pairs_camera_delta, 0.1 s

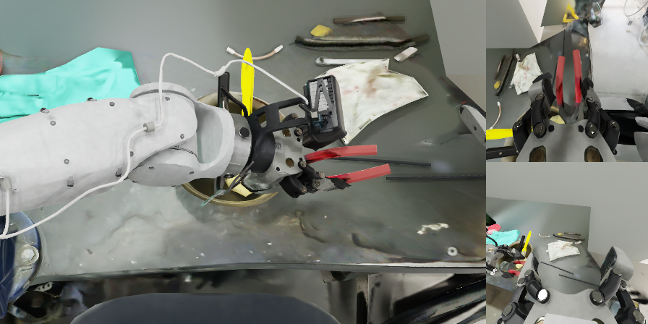R 312 -80 699, -30 -79 54, 96 -24 17, 120. L 121 0 782, 86 12 49, 8 93 -36, 52. Camera 875, 8 -36 -93

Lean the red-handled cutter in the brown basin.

R: position x=+0 y=+0 z=+0 | L: position x=-12 y=-4 z=+1 rotation rx=-0.1 ry=+1.1 rz=+1.3 grip=-41
